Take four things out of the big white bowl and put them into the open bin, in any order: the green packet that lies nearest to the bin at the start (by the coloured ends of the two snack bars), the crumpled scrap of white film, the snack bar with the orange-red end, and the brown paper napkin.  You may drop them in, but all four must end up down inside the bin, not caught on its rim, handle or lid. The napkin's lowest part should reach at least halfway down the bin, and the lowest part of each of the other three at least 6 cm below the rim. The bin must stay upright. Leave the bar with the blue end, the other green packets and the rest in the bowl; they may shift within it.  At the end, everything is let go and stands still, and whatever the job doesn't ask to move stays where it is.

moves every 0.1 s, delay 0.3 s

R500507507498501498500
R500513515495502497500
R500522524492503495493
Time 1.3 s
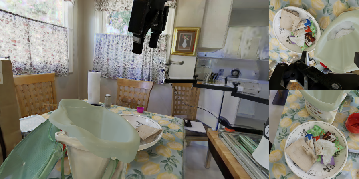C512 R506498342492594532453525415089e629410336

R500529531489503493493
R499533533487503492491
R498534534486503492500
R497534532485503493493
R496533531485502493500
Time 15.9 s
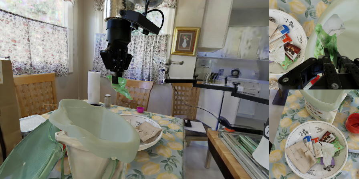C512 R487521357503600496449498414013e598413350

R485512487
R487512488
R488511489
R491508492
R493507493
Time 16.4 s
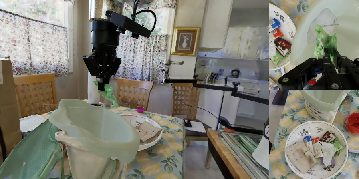C512 R479525349501600500451500413013e591416351

R494507494
R495507494
R495508494
R496508494
R496507495
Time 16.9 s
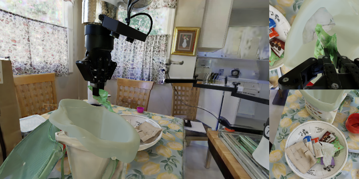C512 R476528345501600500451500413013e588417351

R497504497
R498502499
R499501500500501501540
R499500500500500501540
R500501500500500501540
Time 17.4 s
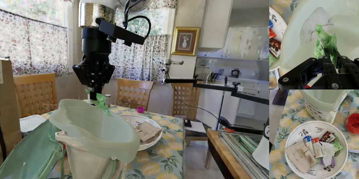C512 R475530344501600500451500413013e586418351

R501501500500500500540
R501501500500500500537
R501501500500500500528
R501501500500500500520
R501501500500500500511
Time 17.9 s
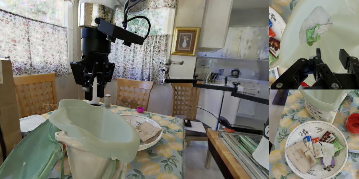C512 R475530343500600500451500413045e586418351

hold
hold
hold
hold
hold
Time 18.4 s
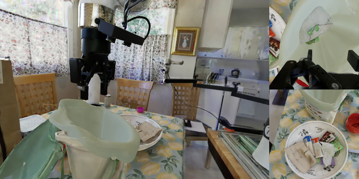C512 R475531343500600500451500413069e586418352

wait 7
R503498510
R506497520500499500500
R509496532500498500500
R513494541500496500500
R515493546500494500500
R516492546499494500500
R516492545499493501500
R517491543498493501500
R517492541498494501500
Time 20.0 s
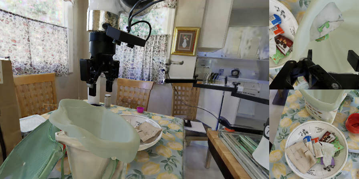C512 R477530354501600501451501413069e587418353

R516492539497494500500
R516493539497494500500
R515495539497494501500
R516499539496494500500
R515502538496493501500
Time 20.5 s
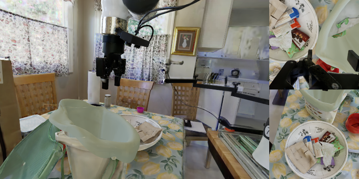C512 R482529372501600503456503410069e591416356

R514508537496493501500
R513513535497493501500
R511520532497493501500
R508526530496492501500
R506533527496492501500
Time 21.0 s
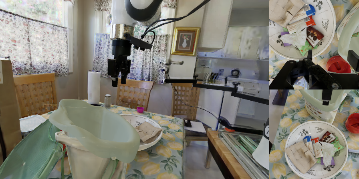C512 R487529389501600503461503408069e593416358

R504538525497493501500
R503542521497493501500
R502544518497493501500
R501545515498493500500
R500545514499493500500
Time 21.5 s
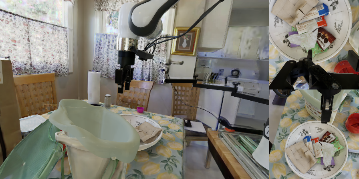C512 R491538402501600502467502406069e591417363

R500546513499493500500
R500547513499493500500
R501545513499494500500
R500540513500494500500
R500532512500495500500
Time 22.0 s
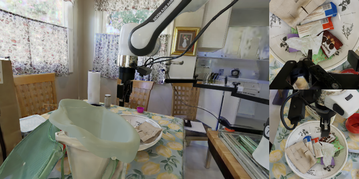C512 R493556406500600500473500404069e584423370

R498526511500495500500
R498521510500495500500
R497517511500496500500
R497515511500496500500
R496511510500496500500
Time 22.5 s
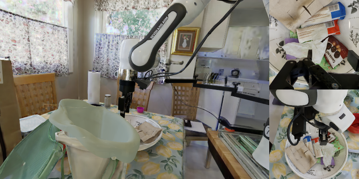C512 R494570408500600500476500403069e578429375

R496511510500496500500
R496511510500497500500
R497512510500497500500
R497512510500497500500
R497510510500497500500
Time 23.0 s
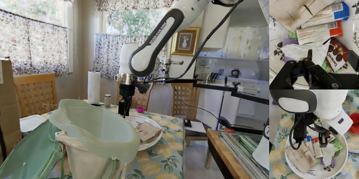C512 R494574409500600500478500403069e576431376

R497507510500497500500
R497504509501497500500
R497503509501497500500
R497502508500497500500
R498503508
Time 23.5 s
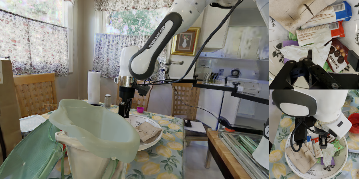C512 R494577409500600499478499402069e575433378

R498503507
R499502504
R499501501
hold
hold
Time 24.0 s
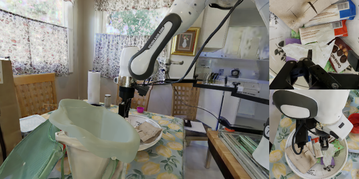C512 R493577411500600500480500402069e575433378

R501499498
R501499498
R501499498
R501499498
R501499498
R501499498
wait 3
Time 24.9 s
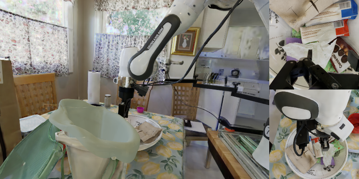C512 R493578412500600500481500402069e574434378

hold
R500507499
R500514499
R500523499
R499530499
R497530501
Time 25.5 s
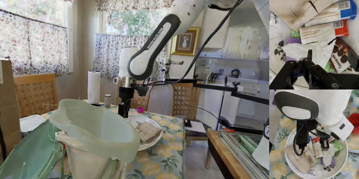C512 R493578411500600499481499402069e574434379

R495527503
R494524504503500502500
R494522506503500502500
R494521506503500501500
R495521506503500501500
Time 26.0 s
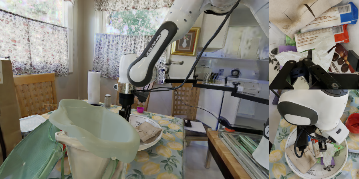C512 R495586410502600497480497402069e571438381

R495517506504499502500
R495512506504499502500
R495508505504499502460
R495506506504499501460
R496505506504499501460
